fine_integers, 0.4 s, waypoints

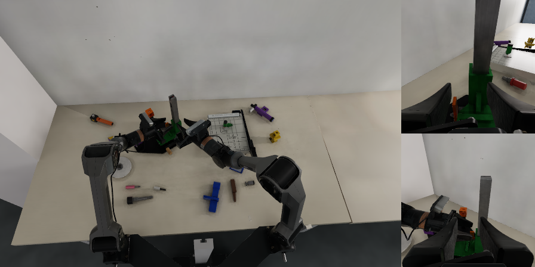R 410 43 198, 76 63 -12, 64 -77 -3, 29. L 509 124 61, 55 -80 -23, -82 -57 0, 49. Camera -130 5 992, 53 -3 -85, -6 -100 0
41047,4295,19841,-19424,-6708,-17026,2949,50930,12423,6115,18555,-9732,14627,4897

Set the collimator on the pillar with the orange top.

42575,6543,15351,-20245,-7101,-16132,2946,52819,16605,8920,18878,-9263,16263,4412
